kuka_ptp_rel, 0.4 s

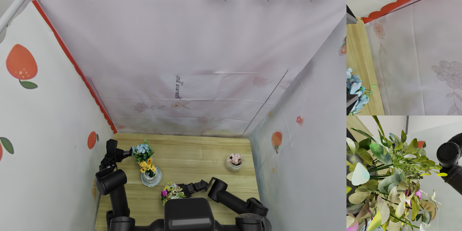R joints -16 -33 65 -81 -17 -24 53, 189 48 58, -33 92 -23, 94 33 0, 89. L joints -3 10 15 -134 -29 71 -58, 465 331 247, 80 -21 -56, -27 -96 -1, 107. Camera 59 47 1329, 49 -1 -87, -1 -100 1

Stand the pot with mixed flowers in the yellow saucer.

R: PTP_REL {A1 -0.06, A2 0.44, A3 0.04, A4 0.73, A5 0.08, A6 -0.38, A7 0.10}
R: GRIP(47.8)
